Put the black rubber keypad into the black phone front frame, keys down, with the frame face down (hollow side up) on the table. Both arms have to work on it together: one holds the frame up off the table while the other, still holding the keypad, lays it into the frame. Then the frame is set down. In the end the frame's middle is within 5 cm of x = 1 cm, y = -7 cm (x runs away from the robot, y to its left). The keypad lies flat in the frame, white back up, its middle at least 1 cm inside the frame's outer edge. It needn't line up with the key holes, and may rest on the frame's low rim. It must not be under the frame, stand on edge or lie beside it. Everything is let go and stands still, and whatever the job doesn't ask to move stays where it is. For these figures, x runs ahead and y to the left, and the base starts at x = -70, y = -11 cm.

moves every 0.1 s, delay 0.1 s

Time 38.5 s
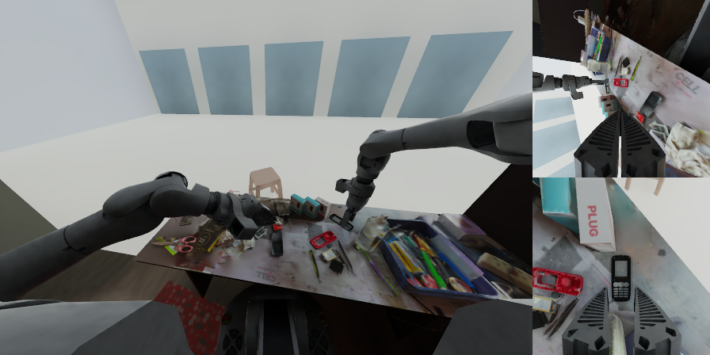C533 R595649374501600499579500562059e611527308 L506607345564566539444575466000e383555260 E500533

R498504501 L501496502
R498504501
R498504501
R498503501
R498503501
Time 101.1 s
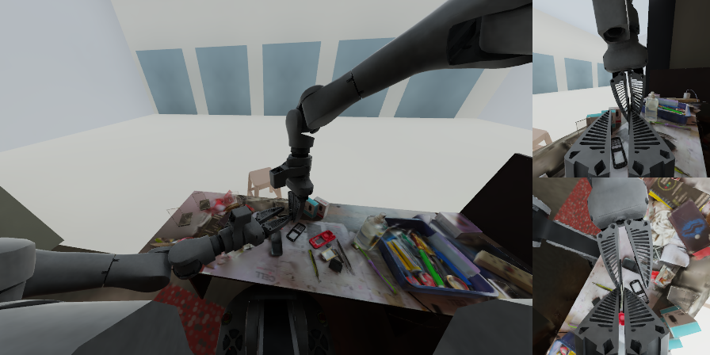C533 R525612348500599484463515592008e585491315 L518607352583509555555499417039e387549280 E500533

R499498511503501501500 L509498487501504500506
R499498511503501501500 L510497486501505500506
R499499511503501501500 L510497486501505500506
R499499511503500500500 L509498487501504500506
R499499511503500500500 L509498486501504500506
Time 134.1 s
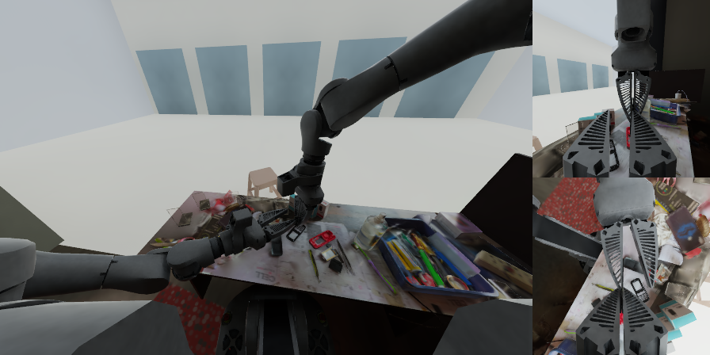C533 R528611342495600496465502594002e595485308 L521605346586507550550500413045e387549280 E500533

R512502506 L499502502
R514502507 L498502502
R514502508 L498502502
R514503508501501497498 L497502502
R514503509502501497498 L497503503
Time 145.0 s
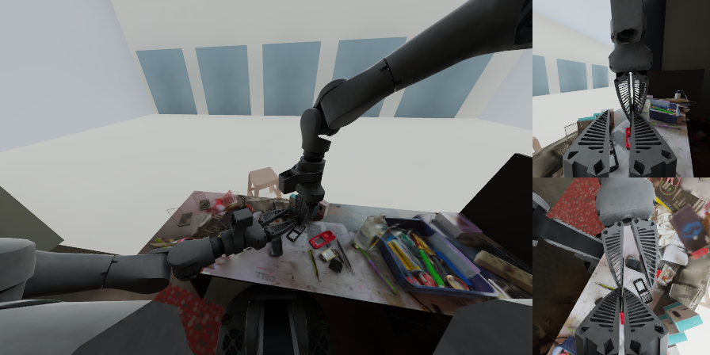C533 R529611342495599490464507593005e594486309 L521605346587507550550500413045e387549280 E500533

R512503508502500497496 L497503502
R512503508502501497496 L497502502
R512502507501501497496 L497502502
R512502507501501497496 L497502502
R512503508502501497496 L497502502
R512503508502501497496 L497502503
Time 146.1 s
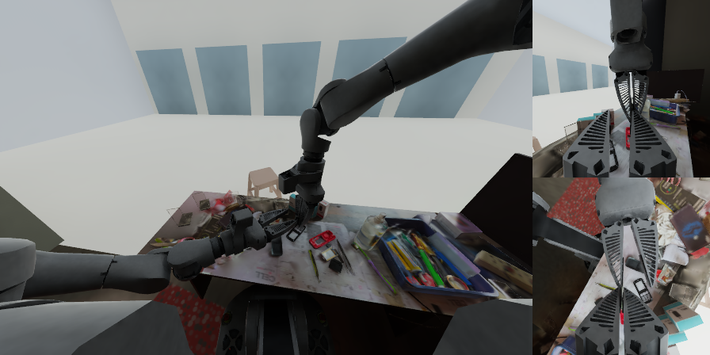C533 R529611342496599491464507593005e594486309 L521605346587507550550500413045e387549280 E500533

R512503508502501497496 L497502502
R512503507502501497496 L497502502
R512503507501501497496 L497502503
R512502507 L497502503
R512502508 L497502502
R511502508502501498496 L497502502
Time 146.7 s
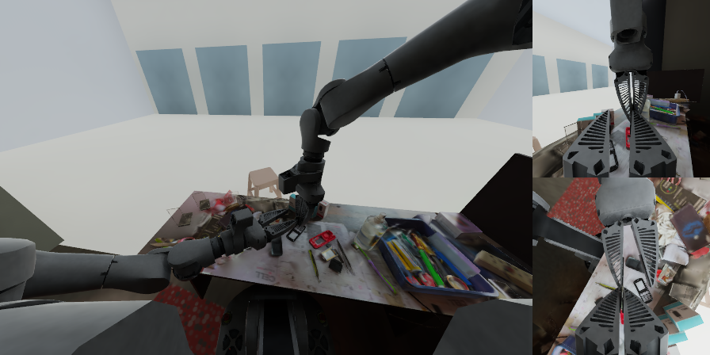C533 R529611342496599490464507593005e594486309 L521605346587507549550500413045e387549280 E500533

R511503508502501498496 L497502503
R511503507502500497496 L497502502
R511503507502500497496 L497502502
R511502507501500497496 L497502502
R512502508501501497496 L497502502
R512503507502501497496 L497502502
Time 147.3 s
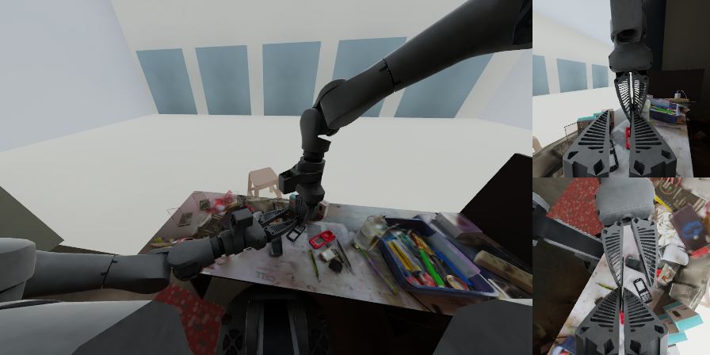C533 R529611342496599491464507593005e594486309 L521605346587507550550500413045e387549280 E500533

R511503507502501498496 L497502503
R511502507 L497502502
R512502507501500497496 L497502502
R512503507501500497496 L497502502
R511503507501500497496 L497502502
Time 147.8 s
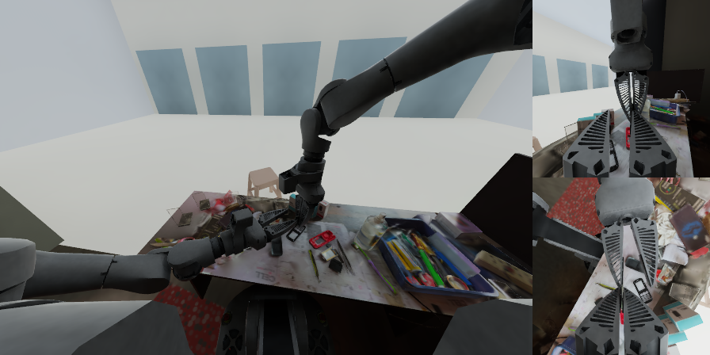C533 R529611342495599491464507593005e595486309 L521605346587507550550500413045e387549280 E500533

R511503507502501497496 L497502502
R511503507502501497496 L497502502
R512503507501501497496 L497502502
R512502507 L497502502
R511502507 L497502502
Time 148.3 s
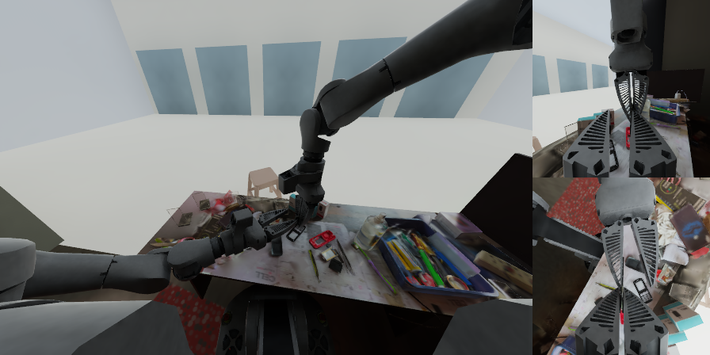C533 R529611342496599491464507593005e595486308 L521605346587507550550500413045e387549280 E500533

R511502507 L497502502
R511502507 L497502502
R511502507 L497502502
R511503507 L497502502
R511503507 L497502502
R511502507 L497502502
R511502507 L497502502
R511503507 L497502502
R511503507 L497502502
R511502507 L497502502
R511502507 L497502502
R511503507 L497502502
R511503507 L497502502
R511502507 L497502502
R511502507 L497502502
R511503507 L497502502
R511503507 L497502502
R511502507 L497502502
R511502507 L497502502
R511503507 L497502502
R511503507 L497502503
R511502507 L497502502
R511502507 L497502502
R510503507500501502496 L497502502
R509503506499501507496 L497502502
R507504506498501509496 L497502502
R507504505497501509496 L497502502
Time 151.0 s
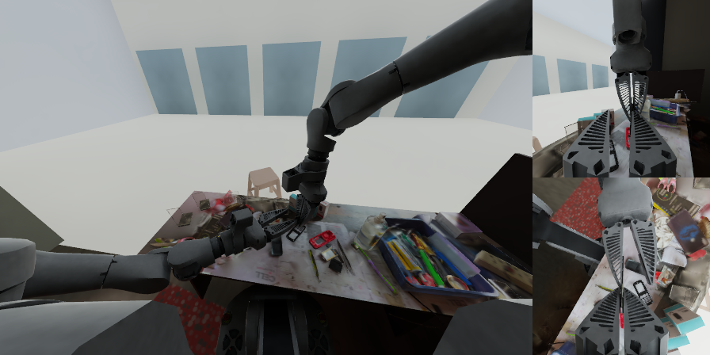C533 R529611342488599488464507593005e599489307 L521605346586507550550500413046e387549280 E500533

R506504504497500510496 L498502502
R505505504497500510496 L498502502
R506505504498501505496 L498502501
R507505504 L499501501
R508504503
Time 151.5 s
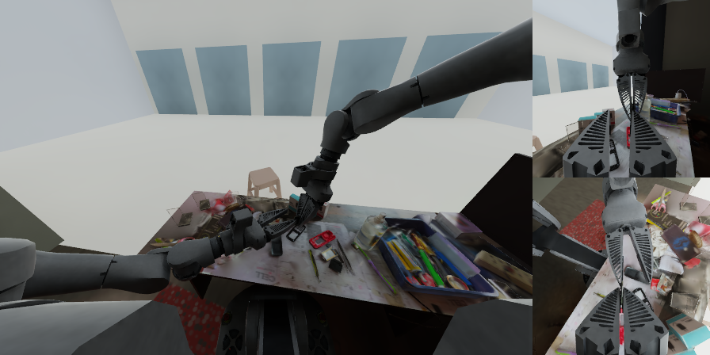C533 R528611342473595483463506593004e609496303 L521606346586508550550500413045e387549280 E500533

R508504503
R508504503
R508504503
R508504503
R508505503
R508505503
R508504503
R508504504
R508505503
R508505503
R508504504
R508504504
R508504503
R508504503
R508504503
R508504503
R508504503
R508504503
R508505503
R508504503
R508504503
R508504503
R508504503
R508504503
R508504503
R508504503
R508504503
R508504503
R508504503
R507504503
R507504503
R508504503
R508504503
R507504503
R507504503
R508504503
R508504503
R507504503
R507504503
R508504503
R507504503
R507504503
R507504503
R507504503
R507504503
R507504503
R507504503
R507504503
R507504503
R507504503
R506504503
R506504503
R506504503
R506503502
R506503502
R506504502
R506504502
R506503502
R506503502
R506504502
R506504502
R506503502
R506503502
R506504502
R506504502
R506503502
R506503502
R506503502
R506503502
R506503502
R507503503
R509503503
R510503504
R511504505
R512504505
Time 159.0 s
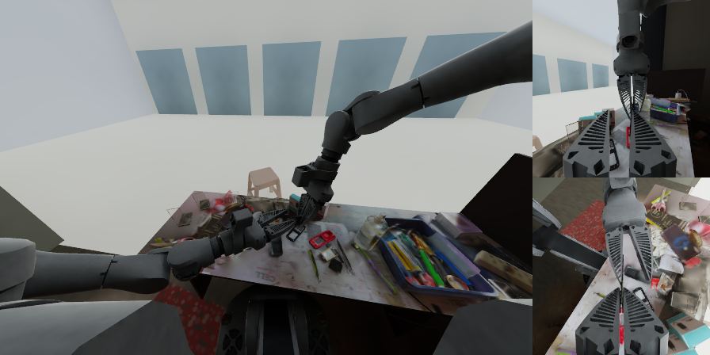C533 R529611342473595483464506593004e609496303 L521606346586508550550500413045e387549280 E500533

R513504506 L498501501
R512504506 L498501501
R512504506 L498501502
R512504506502500497496 L498501502
R512504506502500497496 L498501502
R512505506 L498501502
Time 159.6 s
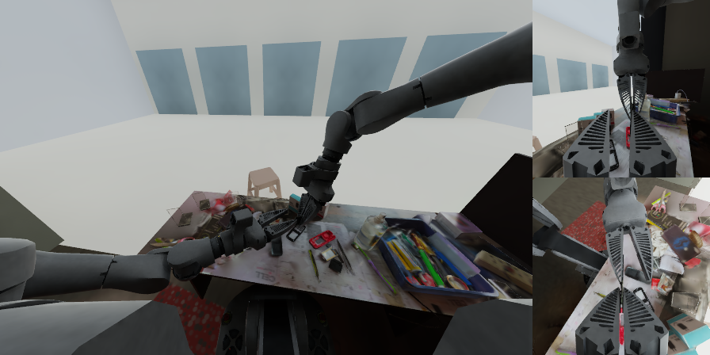C533 R529610342472595483463506593004e610496303 L521605346586508550550500413045e387549280 E500533

R512505506 L498501502
R512505506 L498501502
R512505506 L498501502
R511505506 L498501502
R511505506 L498501502
R511505506 L498501502
R511505506 L498501502
R511505506 L498501502
R511505506 L498501502
R511505506 L498501502
R511505506 L498501502
R511505506 L498501502
R511505506 L498501502
R510504505 L498501501
R510504505 L498501501
R510504505 L498501502
R510504505 L498501502
R510504505 L498501502
R510504505 L498501502
R510504505 L498501502
R510504505 L498501502
R510504505 L498501501
R510504505 L498501501
R510504505 L498501502
R510504505 L498501502
R510504505 L498501501
R510504505 L498501501
R510504505 L498501502
R509504505 L498501502
R509504505 L498501502
R510504505 L498501501
R510504505 L498501501
R509504504 L498501502
R509504505 L498501502
R509504505 L498501501
R509504504 L498501501
R509504504 L498501502
R509504505 L498501502
R509504505 L498501501
R509504504 L498501501
R509504504 L498501502
R509504504 L498501502
R509504504 L498501501
R509504504 L498501501
R509504504 L498501501
R509504504 L498501501
R509504504 L498501502
R509504504 L498501502
R509504504 L498501501
R509504504 L498501501
R509504504 L498501501
R509504504 L498501501
R509504504 L498501501
R509504504 L498501501
R509504504 L498501502
R509504504 L498501501
R509504504 L498501501
R509504504 L498500501
R509504504 L498501501
R509504504 L498501501
R509504504 L498500502
R509504504 L498500502
R509504504 L499501501
R509504504 L499501501
R509504504 L498500502
R509504504 L498500502
R509504504 L499501501
R509504504 L499501501
R503502502 L498500502
R498501500 L498500502
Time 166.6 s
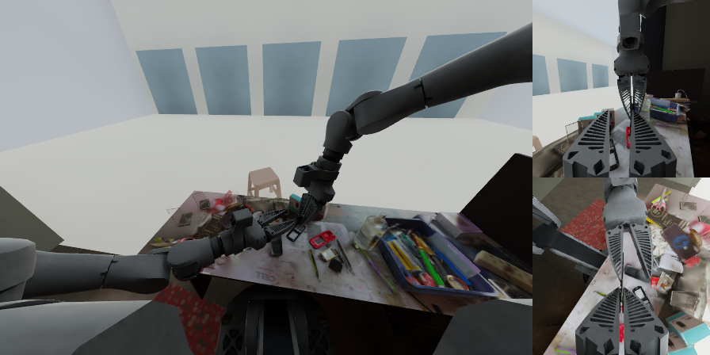C533 R530611343473595484463506593005e610496303 L521606346586508550550500413045e387549280 E500533

R498501500 L499500501
R496500499500500499514
R493499498500500500507
R494499497499500501504
R497500499
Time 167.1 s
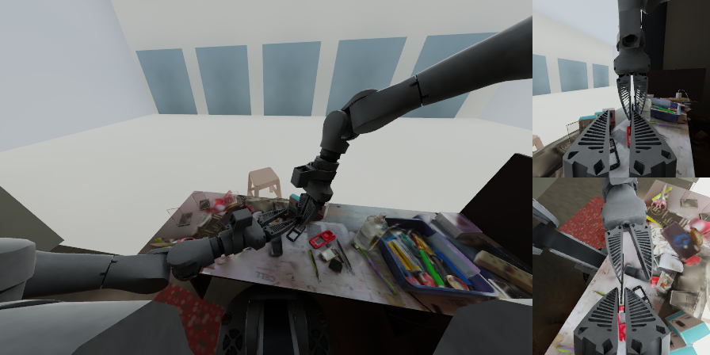C533 R529611343475596484464506593012e608495304 L521606347586508550550500414045e386549280 E500533

R498500499500500500490
R497499499500500500495
R497499499500500501496
R497499499
R497499499
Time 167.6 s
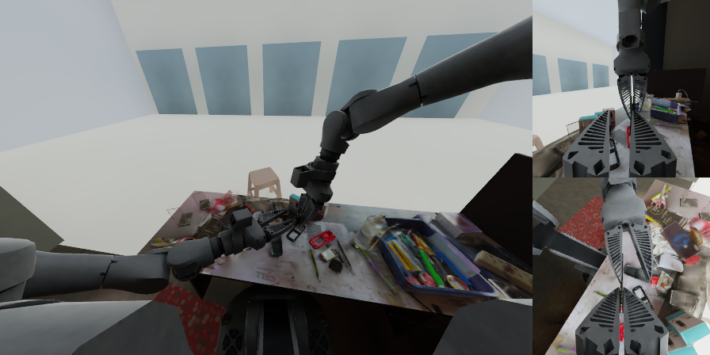C533 R529611343475596484464506593004e608495304 L520606347586508550550500414045e386549280 E500533

R500500499
R503500500
R504500501
R506500502
R508501502
R508501503
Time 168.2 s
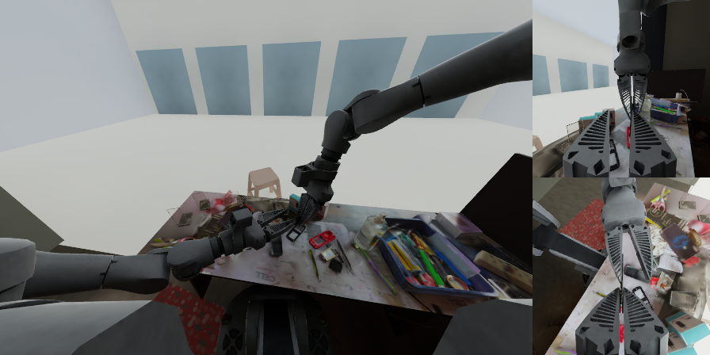C533 R529611343473595484464506593004e609495303 L521606347586508550550499414045e386549280 E500533

R509502503
R510502504 L499502501
R509502504 L499502501
R509502504 L499502501
R509503504 L498502501
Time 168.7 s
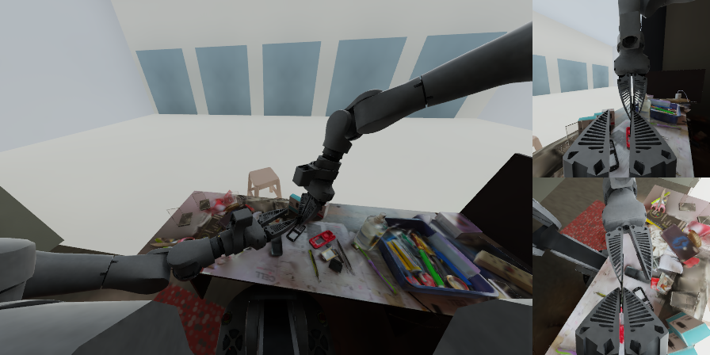C533 R529610343473595483464506593004e610496303 L521605346586507550550499414045e387549280 E500533

R509503504 L498502501
R509503504 L498502501
R508503504 L498502501
R508503504 L498502501
R509503504 L498502501
R509503504 L498502501
R508503504 L498502501
R508503504 L498502501
R509503504 L498502501
R509503504 L498502501
R508503504 L498502501
R508503504 L498502501
R509503504 L498502501
R508503504 L498502501
R508503504 L498502501
R508503504 L499502501
R508503504 L499502501
R508503504 L498502501
R508503504 L498502501
R508503504 L498502501
R508503504 L499502501
R508503504 L499502501
R508503504 L498502501
R508503504 L498502501
R508503504 L499502501
R508503504 L499502501
R508503504 L498502501
R508503504 L498502501
R508503504 L499502501
R508503504 L499502501
R508503504 L498502501
R508503504 L498502501
R508503504 L499502501
R508503504 L499502501
R508503504 L498502501
R508503504 L498502501
R508503504 L499502501
R508503504 L499502501
R508503504 L498502501
R508503504 L498502501
R508503504 L499502501
R508503504 L499502501
R508503504 L499502501
R508503504 L499502501
R508503504 L498502501
R508503504 L498502501
R508503504 L499502501
R508503504 L499502501
R508503504 L499502501
R508503504 L499502501
R508503504 L499502501
R508503504 L499502501
R508503504 L499502501
R508503504 L498502501
R508503504 L498502501
R508503504 L499502501
R508503504 L499502501
R508503504 L499502501
R508503504 L499502501
R508503504 L499502501
R508503504 L499502501
R508503504 L499502501
R508503504 L499502501
R508503504 L499502501
R508503504 L499502501
R508503504 L499502501
R508503504 L499502501
R508503504 L499502501
R508503504 L499502501
R508503503 L499502501
R505503502 L499502501
R503503502 L499502501
R501503501 L499502501
R500502501
R499502500500500498514
R497501498500500499508
R496501498500500500505
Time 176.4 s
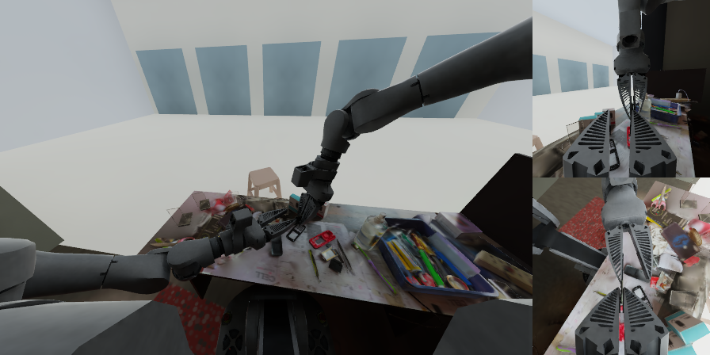C533 R528611342475595484463506593012e609495303 L520606347586508550551500414045e387549280 E500533

hold
hold
R501501501
R501501501
R501501501500501500494
R501501501500500500494
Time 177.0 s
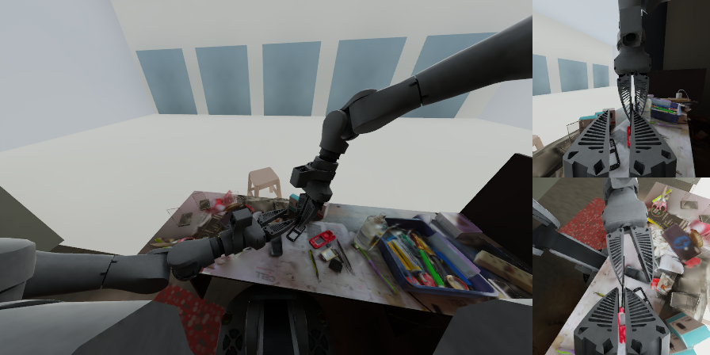C533 R528611342474595484463506593009e608495304 L520606347586508550550500414045e387549280 E500533

R501500500500500500495
hold
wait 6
R504500501
R506500502
R507501503
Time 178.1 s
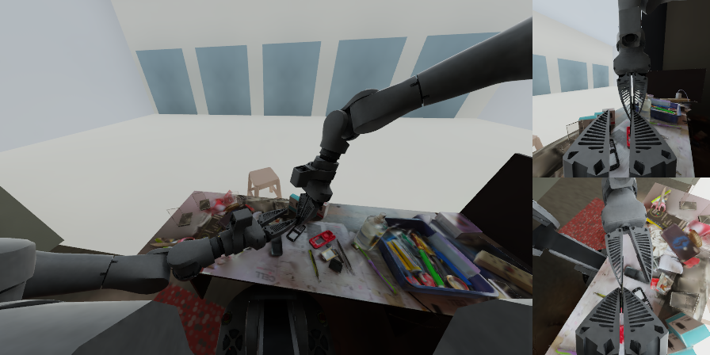C533 R528610342474595484463506593004e609495303 L521606346586508550550499414045e387549280 E500533

R508502504
R510502505 L498501501
R511502505 L498501501
R512502506 L498501502
R513503507 L498502502
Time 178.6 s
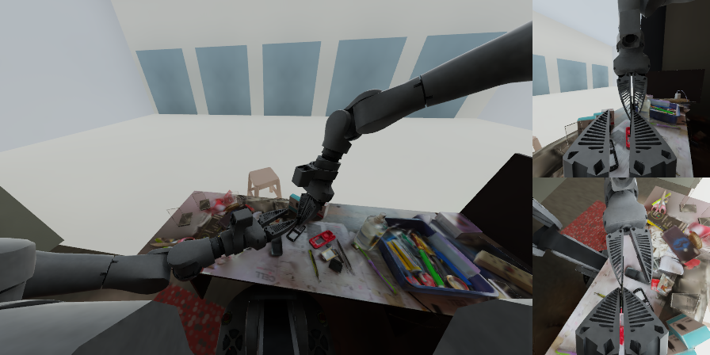C533 R529610342472595483463506593004e610496303 L521605346587507550550499413045e387549280 E500533

R513503507 L497502502
R512504508501501497497 L497502503
R512504508501501497497 L497503503
R512504508501501497497 L497503503
R511504508501501497497 L496503503
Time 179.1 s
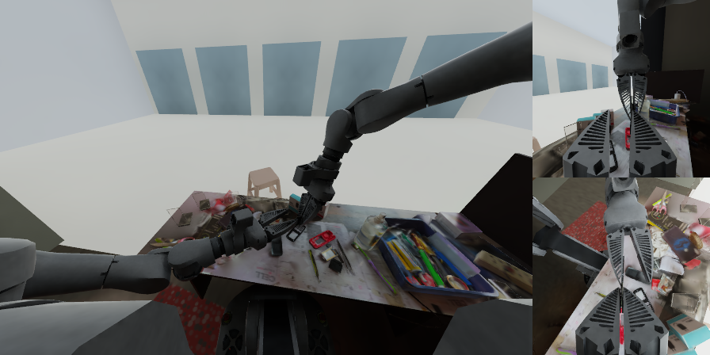C533 R529610342472594482462506592004e610496302 L522605346587507549550499413045e387549280 E500533

R511504508502501497497 L496503503
R511504508502501497497 L496503503
R510504508501501498497 L496503503
R510504507 L496503503
R510504507502502498496 L496503503
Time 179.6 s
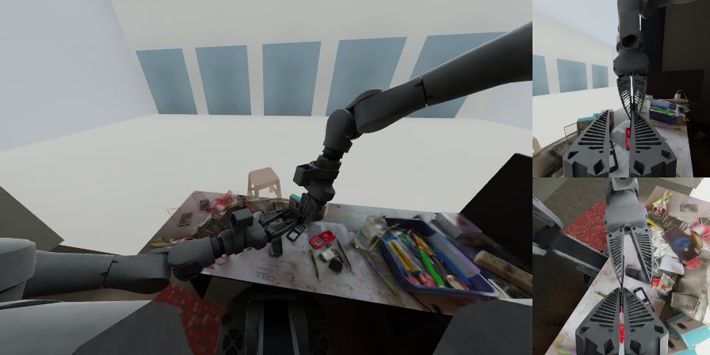C533 R530610342473595482462506592004e610496303 L522605346587507549550499413045e387549280 E500533

R509504507502501498497 L496503502
R509504506501501497497 L497503502
R510504506501501497497 L497503502
R510504507 L496503502
R509504506 L496503502
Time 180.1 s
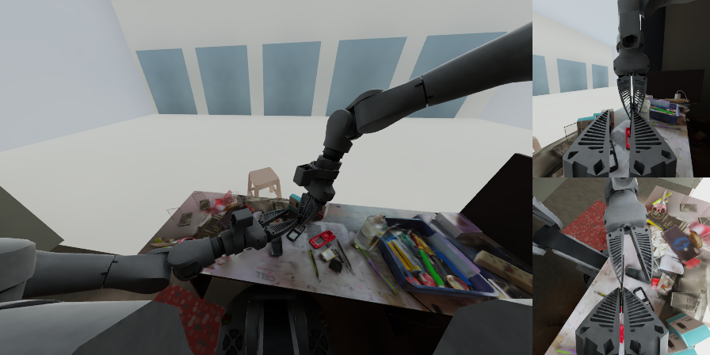C533 R530610342473595482462506592004e610496303 L521605346587507550550499413045e387549280 E500533

R509504506 L497502502
R509504507 L497502502
R509504507 L496503502
R510504506 L496503502
R509503506 L497502502
R509503507 L497502502
R509504506 L497502502
R509504506 L496502502
R509503507 L496502502
R509503507 L497502502
R510504506 L497502502
R510504506 L497503502
R509504507 L497503502
R509504507 L497502502
R509504506 L497502502
R510504506 L497503502
R509504507 L497503502
R509504507 L497502502
R510504506 L497502502
R509503507 L497503502
R509503507 L497503502
R509504506 L497502502
R509504506 L497502502
R509504507 L497503502
R509504507 L497503502
R509504507 L497502502
R509503507 L497502502
R509503506 L497502502
R509504506 L497502502
R509504507 L497502502
R509504507 L497502502
R509503506 L497502502
R509503506 L497503502
R509504506 L497502502
R509504507 L497502502
R509504507 L497502502
R509503506 L497502502
R509503506 L497502502
R509504506 L497502502
R509504506 L497502502
R509504507 L497502502
R509504506 L497502502
R509503506 L497502502
R509503507 L497502502
R509504506 L497502502
R509504506 L497502502
R509504507 L497502502
R509504507 L497502502
R509503506 L497502502
R509503506 L497502502
R509504506 L497502502
R509504506 L497502502
R509504507 L497502502
R509504506 L497502502
R509503506 L497502502
R509503507 L497502502
R509504506 L497502502
R509504506 L497502502
R509504506 L497502502
R509504506 L497502502
R509503506 L497502502
R509503506 L497502502
R509504506 L497502502
R509504506 L497502502
R508504509 L497502502
R507504511 L497502502
R507503513 L497502502
R507503514 L497502501
R507503514 L498502501
R507503515502502498497 L498502500
R506503516502502498497 L498502500
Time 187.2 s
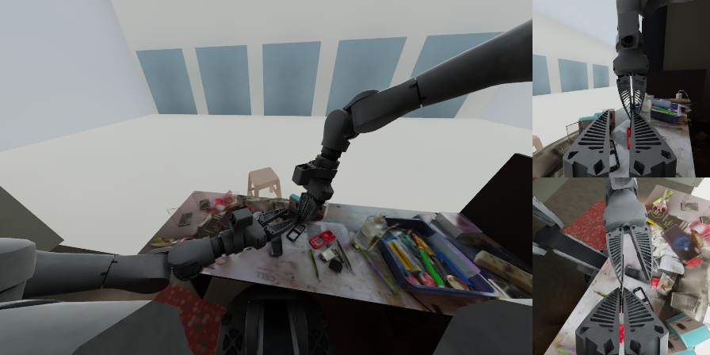C533 R529610343473595481462508592004e609496304 L521605347586507551551499414045e387549280 E500533

R507503516502501498497 L499502499
R508503515503501498497 L499502498
R508503513503502499496 L500501497
R508503513503502499496 L500501497
R508503513503502498496 L500501497
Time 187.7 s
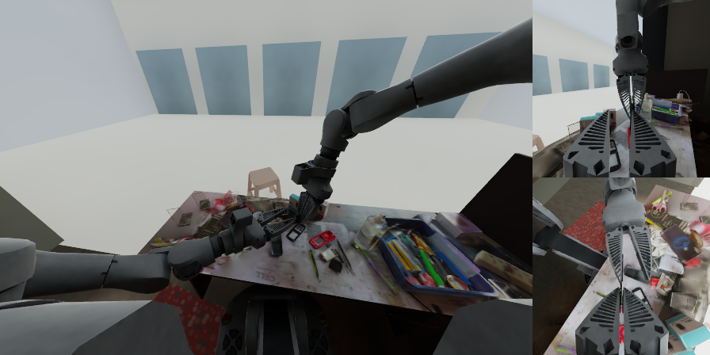C533 R529610344473594481462508592004e608497305 L520605348586507551551499414044e387549280 E500533

R508503513503501498496 L500502497
R508503513503501498496 L500502497
R508503512503501498496 L500501497
R508503512503501498496 L500501497
R508503512503501498496 L500502497
R508503512503501498496 L500502497
R508503512503501498496 L500501497
R508503512503501498496 L500501497
R508503512503501498496 L501502497
R508503512503501498496 L501502497
R508503512503501498496 L500501497
R508503512503502498496 L500501497
R508503512503502498496 L501502497
R508503512503501498496 L501502496
R508503512502501498496 L501501496
R508503512502501498496 L501501496
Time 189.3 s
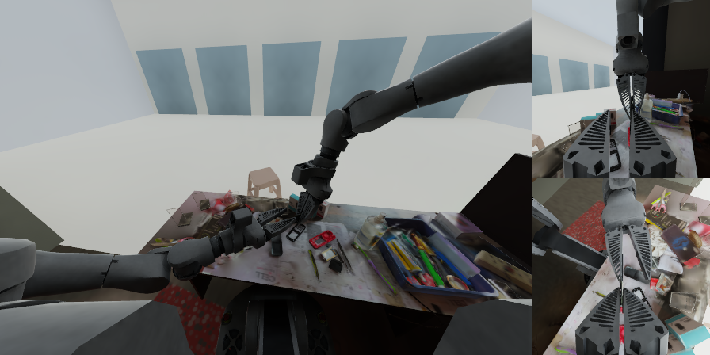C533 R529610344473594481462508592004e608497305 L520605348586508551551499414044e387549280 E500533

R508503512503502498496 L501501496
R508503512503502498496 L501501497
R508502512503502498496 L501501497
R509502512503501498496 L501501496
R509503512503501498496 L501501496
R508503512503502498496 L501501496
R508503512503502498496 L501501496
R509503512503501498496 L501501496
R509502512502501498496 L501501496
R508502511502501498496 L501501496
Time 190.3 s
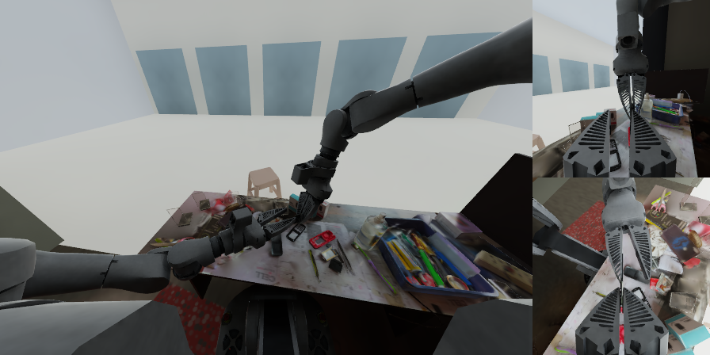C533 R529610344473594481462508592004e608497305 L520605348586508551551499414044e387549280 E500533

R508503512503502498496 L501502497
R508503512503502498496 L501502497
R508503511503501498496 L501501496
R508503511503501498496 L501501496
R508503511503501498496 L501501496
R508502511502502498496 L501501496
R508502511502502498496 L501501496
R508503511502501498496 L501501496
R508503511503501498496 L501501496
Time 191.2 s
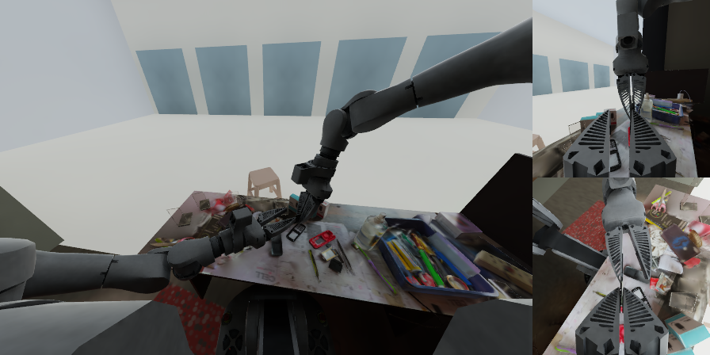C533 R529610344473595481462508592004e608497305 L520606348586508551551499414044e387549280 E500533

R507503511503502498496 L501501496
R507503511503502498496 L501501496
R508502511502502499496 L501501496
R508502511 L501501496
R507502511502501498496 L501501496
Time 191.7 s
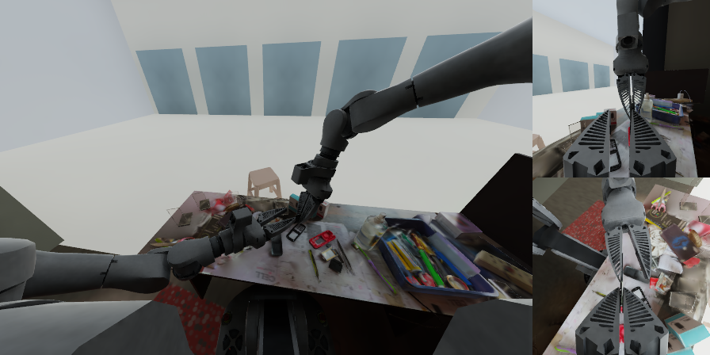C533 R529610345473594481462507592004e608497305 L520605348586508551551499414044e387549280 E500533

R507503511502501498496 L501502496
R508503511503501498496 L501502496
R508503511503502498496 L501501496
R507503510502502498496 L501501496
R508503510502502498496 L501501496
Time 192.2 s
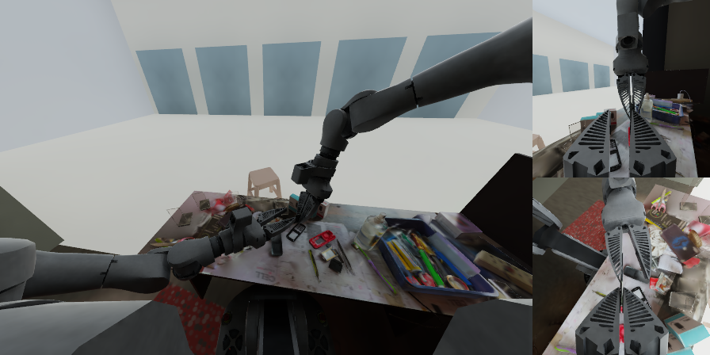C533 R529610345473595482462507592004e608497305 L520605348586508551551499414044e387549280 E500533

R508503510502502499496 L501501496
R507503510502501499496 L501501496
R507503510502501498496 L501502496
R508503510502501498496 L501502496
R508503510502501498496 L501501496
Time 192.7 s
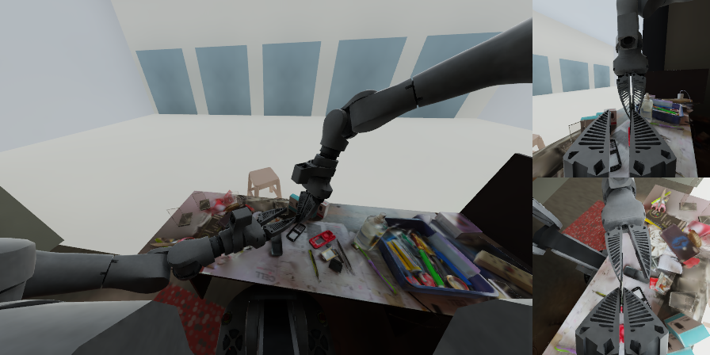C533 R529610345473595481462507592004e608497305 L520605348586508551551499414044e387549280 E500533

R507503510502502498496 L501501496
R507503510503502498496 L501502496
R507503510503502498496 L501502496
R508502510 L501501496
R508502510 L502501496
R507502510 L502501496
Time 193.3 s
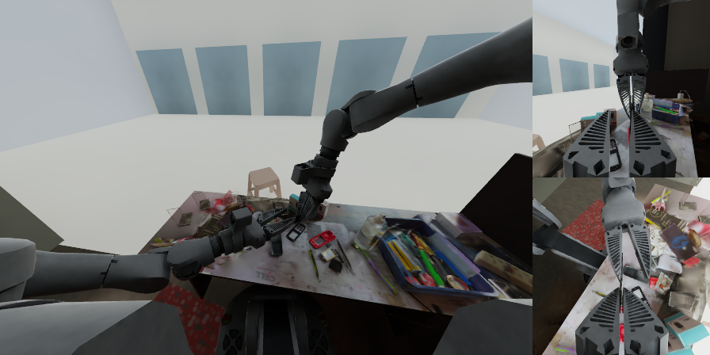C533 R529610345474595482463507592004e608496305 L520606348586508551551499414044e386549280 E500533

R507502510 L501501496
R507503510 L501501496
R507503510 L502501496
R509502510 L502501496
R511502511 L501501496
R510503511 L501501496
R503501505 L501501497
R502501504 L502500497
R502501503 L501500498
R502501503
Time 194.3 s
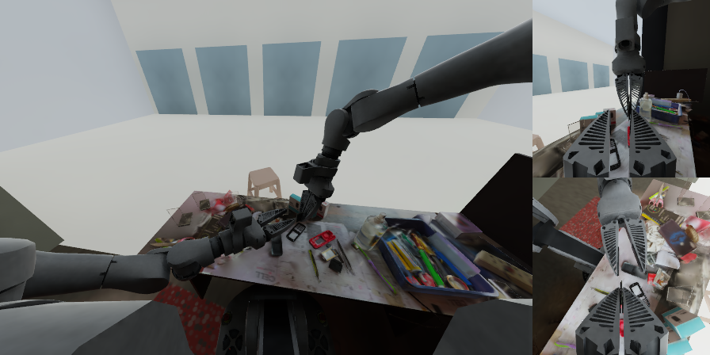C533 R532611347475595484464506593004e608496304 L520606347586508551551499414044e386549280 E500533

R501501503
R501501503
R501500502
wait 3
R496499503501497500507 L500500500500500500495
R492498505502494500500 L500500500500500500495
R488497505502492501500 L500500500500500500494
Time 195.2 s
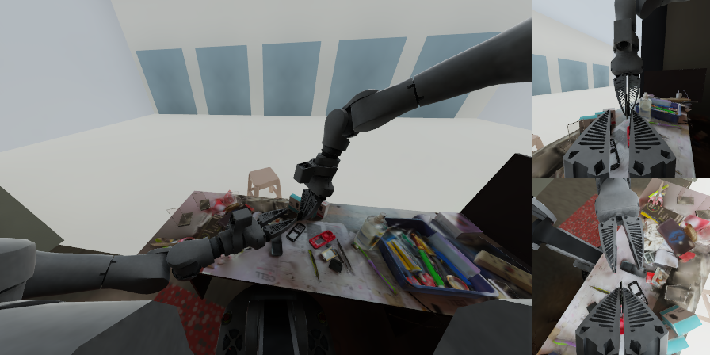C533 R532611349476596485462505592004e608496305 L520606347586508550551500414041e386549280 E500533

R487497504503492501500 L500500500500500500494
R487498502503493500500 L500500500500500500494
R487498500502494500500 L500500500500500500495
R489499498501495501500
R491499497501497501500
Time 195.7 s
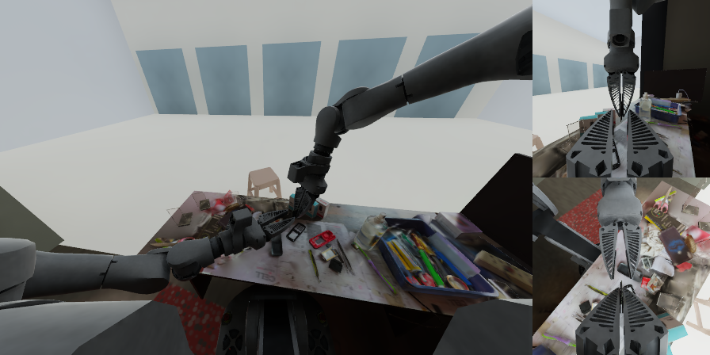C533 R527610351477596487452501588004e604496307 L520606347586508550551500414031e386549280 E500533

R492499497
R492498496
R493498498
R493498497 L500500500500500500495
R493498496 L500500500500500500495
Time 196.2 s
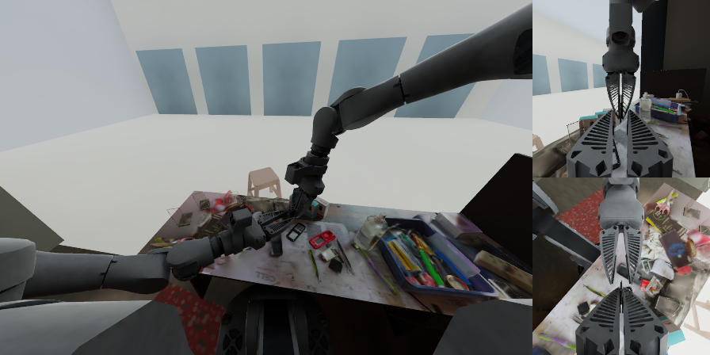C533 R525610350478597487451500587004e603495308 L520606347586508550551500414029e386549280 E500533

R494498496 L500500500500500500494
R495498498 L500500500500500500494
R495497498 L500500500500500500494
R495497498 L500500500500500500494
R498499499 L500500500500500500494
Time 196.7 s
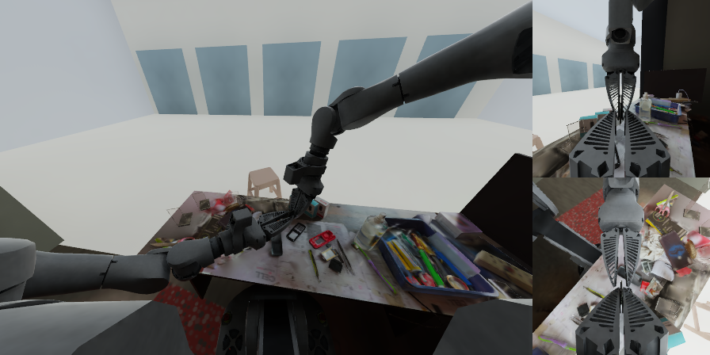C533 R524610349477597487451500587004e603495308 L520606347586508550551500414018e386549280 E500533

L500500500500500500494
L500500500500500500495
L500500500500500500495
L500500500500500500495
hold
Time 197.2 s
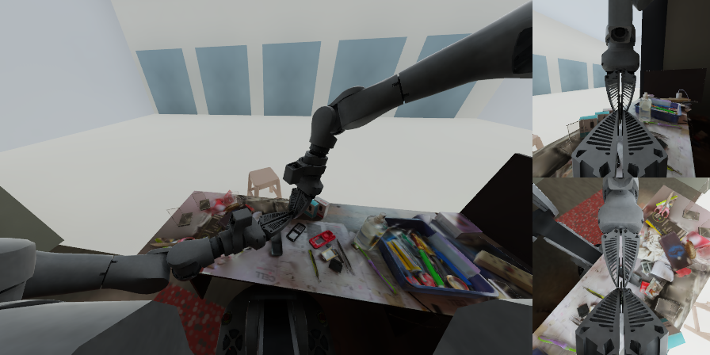C533 R523609349477596487451500587004e603495308 L520606347586508550551500414006e386549280 E500533

hold
hold
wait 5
R499500500500500500527
R500500500500500500527
R500500500499500500516
